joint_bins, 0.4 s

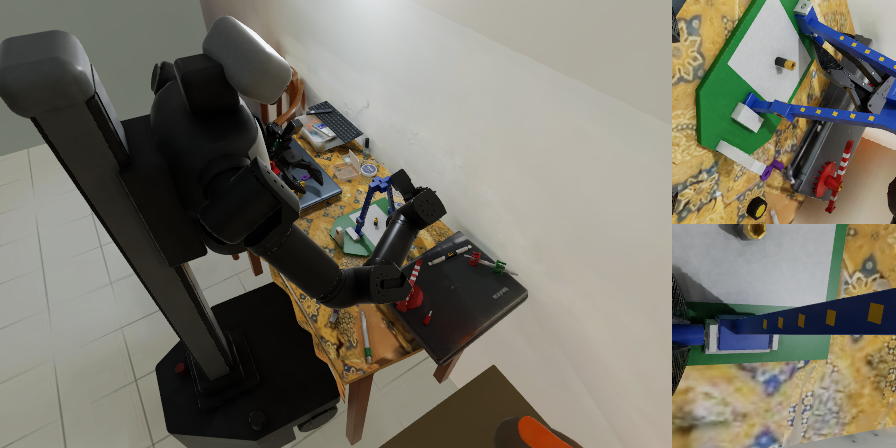R joints -37 -24 45 -82 20 20 63, 524 -38 21, 18 53 -83, 96 8 25, 14. L joints 27 22 16 -123 10 33 -72, 301 165 82, 29 -87 -41, -83 -44 33, 92. Camera -62 -707 959, 30 60 -74, 89 -45 0

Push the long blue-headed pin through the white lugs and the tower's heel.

127 130 129 129 129 129 128 0 128 128 128 128 128 128 128 255
